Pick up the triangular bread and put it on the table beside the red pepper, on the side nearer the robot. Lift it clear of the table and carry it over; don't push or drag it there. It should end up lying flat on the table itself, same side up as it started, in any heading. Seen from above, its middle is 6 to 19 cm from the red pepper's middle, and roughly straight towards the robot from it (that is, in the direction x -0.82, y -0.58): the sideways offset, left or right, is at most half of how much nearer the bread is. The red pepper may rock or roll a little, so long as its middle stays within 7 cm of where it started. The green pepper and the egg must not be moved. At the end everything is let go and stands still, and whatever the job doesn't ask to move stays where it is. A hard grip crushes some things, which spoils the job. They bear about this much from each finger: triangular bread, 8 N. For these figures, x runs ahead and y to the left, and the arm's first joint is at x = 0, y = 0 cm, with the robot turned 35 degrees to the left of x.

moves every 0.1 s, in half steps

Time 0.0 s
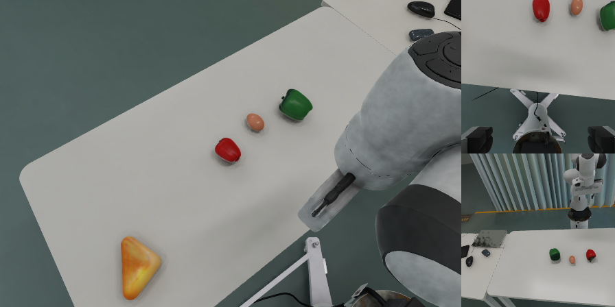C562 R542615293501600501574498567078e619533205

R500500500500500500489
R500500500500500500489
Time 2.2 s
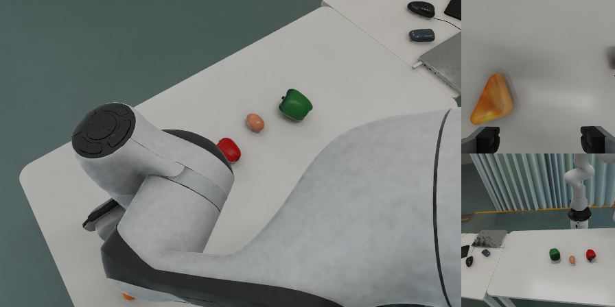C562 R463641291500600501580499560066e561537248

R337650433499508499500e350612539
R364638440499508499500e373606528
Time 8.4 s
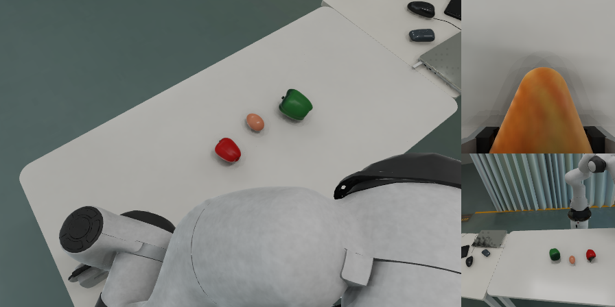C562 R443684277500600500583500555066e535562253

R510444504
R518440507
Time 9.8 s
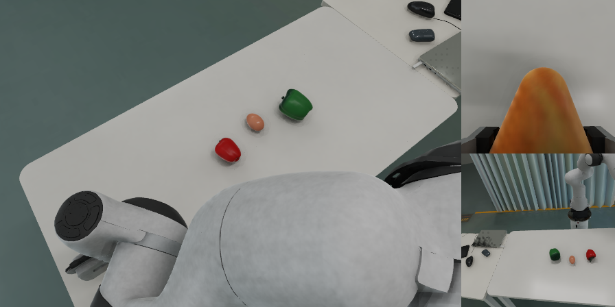C562 R448672279500600501584499555066e541553252

hold
hold
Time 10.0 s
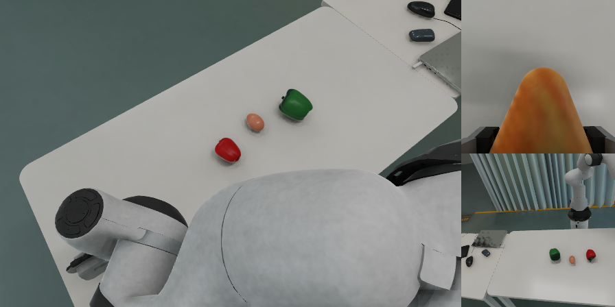C562 R448671280500600500583499555066e541553252

hold
hold
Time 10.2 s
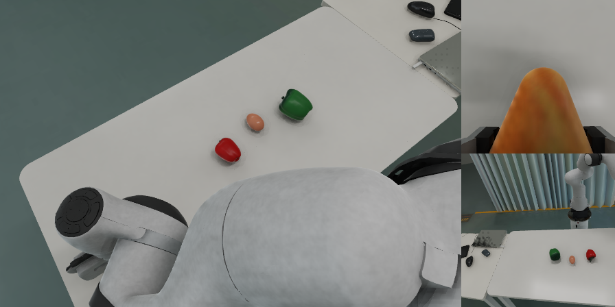C562 R448671279501600500583500556066e542553253

hold
hold
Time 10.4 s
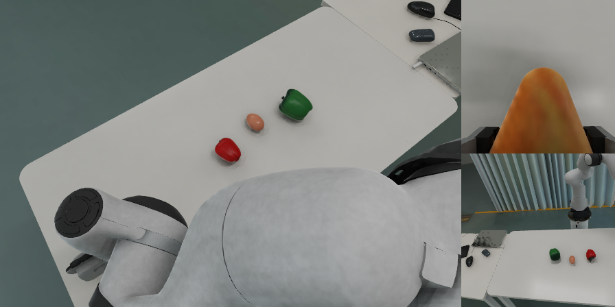C562 R448671279501600500583500556066e542553253

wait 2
R513490510
R527480518
R554460534
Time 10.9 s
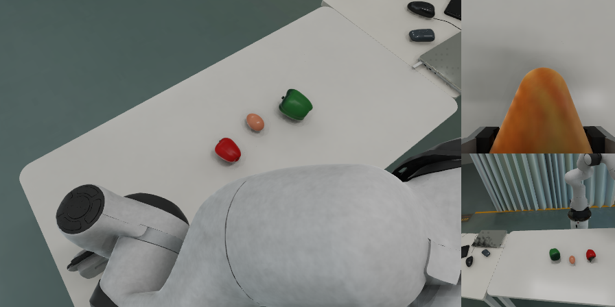C562 R449670281501600500583500555066e543552253

R576442545
R590440548
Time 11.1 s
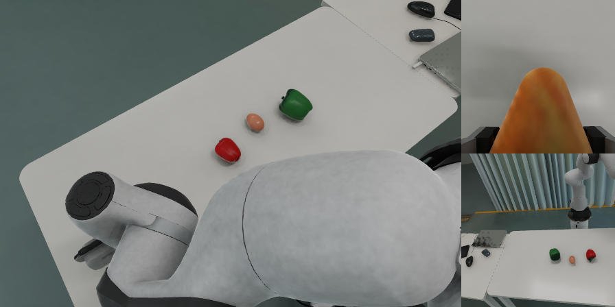C562 R454667285501600500583500555066e546549254

R595444547
R586456535
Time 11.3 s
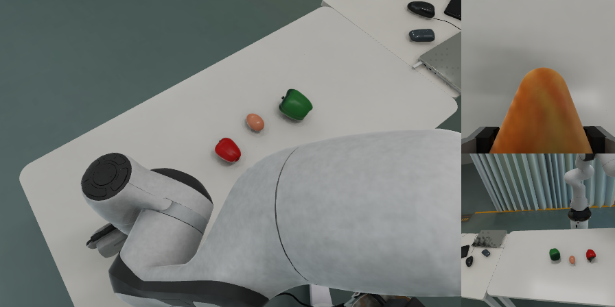C562 R460662290501600500583500555066e551545254

R585468534
R585476534
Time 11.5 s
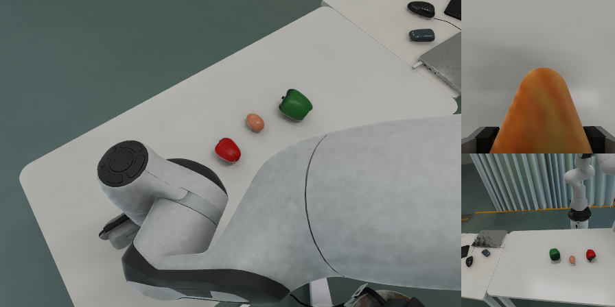C562 R466660293501600499583500555066e555542253

R578482533
R581486538
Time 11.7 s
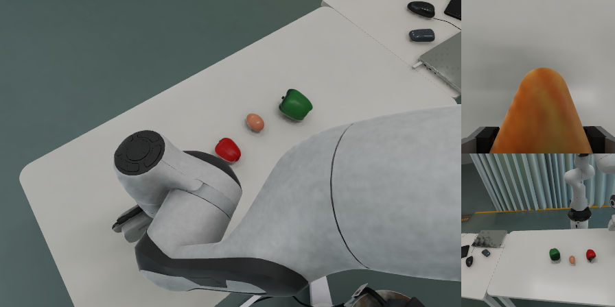C562 R471659295502600499583499555066e558540253

R582490542
R576492540
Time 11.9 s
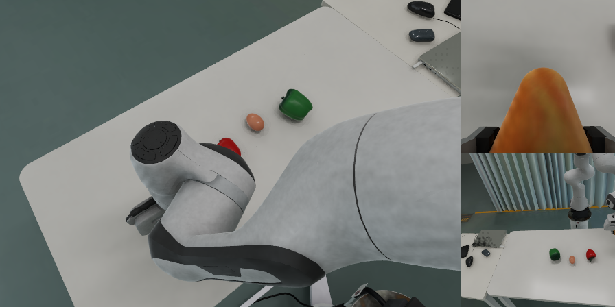C562 R477658299503600498583499555066e561539253

R578494544
R578494547503500506500
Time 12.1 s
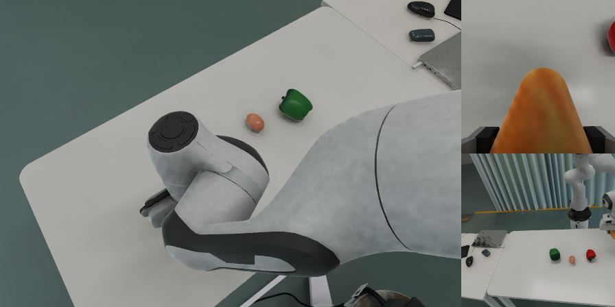C562 R483658302503600498583499555066e564537254

R571496542504500507500
R574498545506500506500
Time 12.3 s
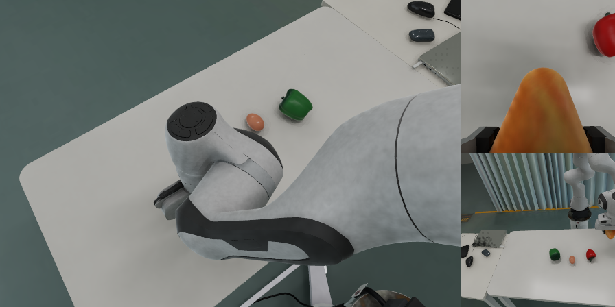C562 R489658306503600498583499555066e566536254

R576498545506500506500
R569498541506500506500
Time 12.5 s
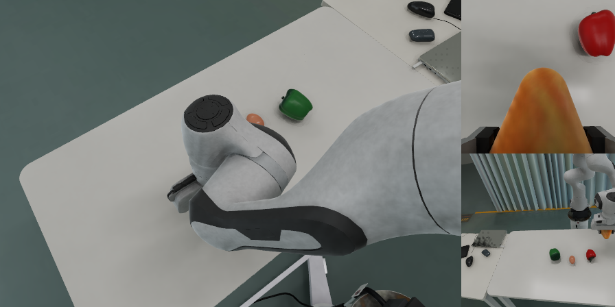C562 R494658309503600498583499555066e568535254

R572498544506500506500
R575498547506500506500
